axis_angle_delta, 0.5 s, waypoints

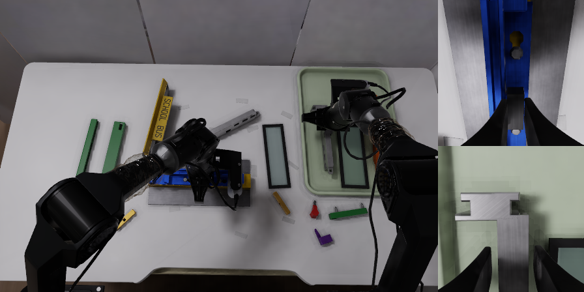R 464 -288 31, 27 -1 -96, 0 -100 1, 32. L 297 38 70, 0 0 -100, -100 1 0, 12. Camera 32 2 929, 37 0 -93, 2 -100 1

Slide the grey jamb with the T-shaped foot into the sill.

right rotation: 0.38 -0.43 0.82 0.1; gripper: 0.0
left position: 0.1 0.0 -0.1; rotation: 0.68 0.31 -0.66 0.2; gripper: 2.3
